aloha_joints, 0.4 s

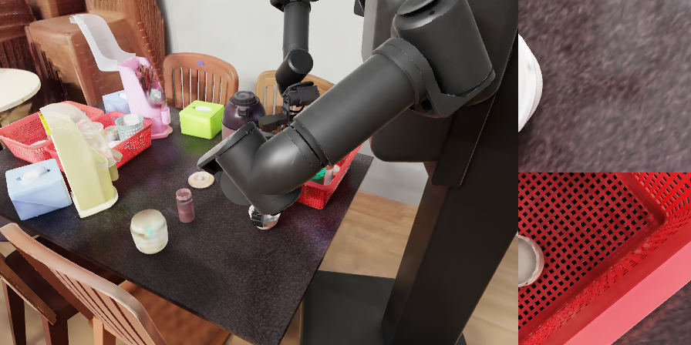R joints 85 -127 -30 -128 -116 18 -44, 188 -230 63, 0 0 -100, 50 -87 0, 62. L joints 121 154 74 -102 135 12 70, 261 11 33, 0 0 -100, -17 -98 0, 96. Camera 169 759 700, 12 -81 -57, -99 -14 0
[2.109, 2.682, 1.295, -1.776, 2.363, 0.203, 1.216, 0.90, 1.480, -2.216, -0.526, -2.242, -2.021, 0.316, -0.766, 0.58]

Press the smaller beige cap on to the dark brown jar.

[2.095, 2.683, 1.288, -1.782, 2.365, 0.197, 1.215, 0.91, 1.480, -2.216, -0.526, -2.242, -2.021, 0.316, -0.766, 0.59]
